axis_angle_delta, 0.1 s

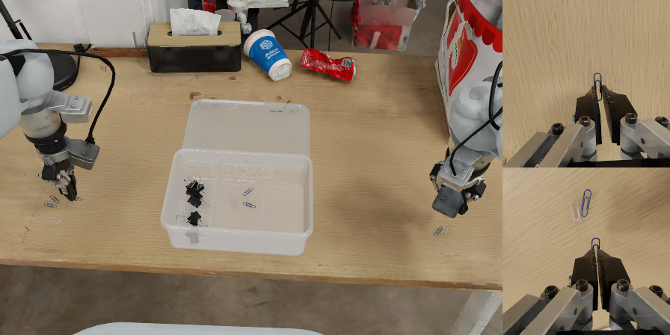R 640 -380 51, 22 -14 -97, 53 85 0, 6. L 629 342 51, 0 0 -100, -100 5 0, 6. Camera 8 -15 865, 66 1 -75, 4 -100 1

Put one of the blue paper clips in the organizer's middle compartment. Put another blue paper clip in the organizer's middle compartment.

right position: -0.1 0.3 0.1; rotation: 0.52 -0.85 0.10 0.1; gripper: 0.0
left position: -0.2 -2.5 1.2; rotation: 0.31 0.00 0.95 0.2; gripper: 0.0
